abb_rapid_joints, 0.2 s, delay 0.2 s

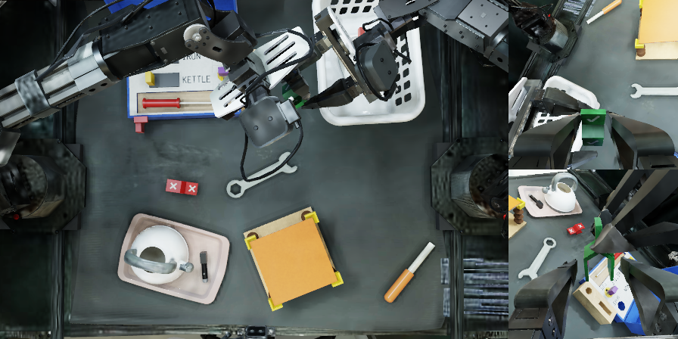R joints -48 -1 21 71 70 -135, 148 -65 256, -46 79 -41, 64 62 46, 50. L joints 24 17 -24 -28 71 91, 124 -57 281, -25 -56 -79, -47 79 -41, 26. Camera 0 -2 857, 4 1 -100, 0 -100 -1
T_ROB_R: MoveAbsJ [-47.7,-0.7,20.9,71.2,70.2,-134.9], vmax, fine, tool0;
T_ROB_R: g_MoveTo 49.7;
T_ROB_L: MoveAbsJ [23.6,17.2,-24.0,-27.8,70.9,90.7], vmax, fine, tool0;
T_ROB_L: g_MoveTo 25.5;

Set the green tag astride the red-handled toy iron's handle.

T_ROB_R: MoveAbsJ [-52.9,-2.7,20.4,69.1,75.7,-134.0], vmax, fine, tool0;
T_ROB_R: g_MoveTo 50.3;
T_ROB_L: MoveAbsJ [23.6,17.2,-24.0,-27.8,70.7,90.7], vmax, fine, tool0;
T_ROB_L: g_MoveTo 0.2;
